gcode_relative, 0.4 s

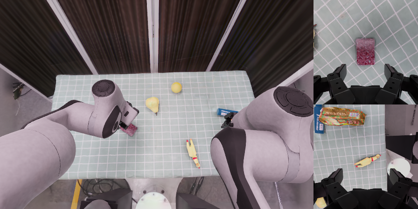R 330 -241 299, -2 0 -100, -100 -1 2, 85. L 425 174 126, 0 0 -100, -87 50 0, 70. Camera 193 -7 902, 39 3 -92, 7 -100 0

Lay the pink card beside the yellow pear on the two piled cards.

M2
